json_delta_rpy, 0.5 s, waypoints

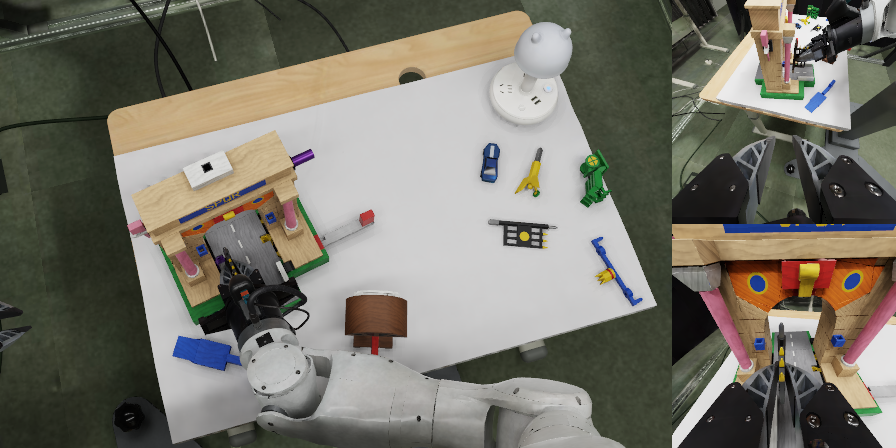R 412 33 128, 85 16 -51, 17 -98 -2, 6. L 389 328 222, 15 -60 -78, -97 -24 0, 21. Camera 83 -37 1230, 31 -8 -95, -26 -96 0

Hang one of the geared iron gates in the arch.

{"right": {"position": {"x": 15.8, "y": 14.9, "z": -8.5}, "rotation": {"roll": -0.4, "pitch": -1.2, "yaw": 0.9}, "grip": 0.00}, "left": {"position": {"x": 0.0, "y": 0.2, "z": -0.2}, "grip": 0.28}}
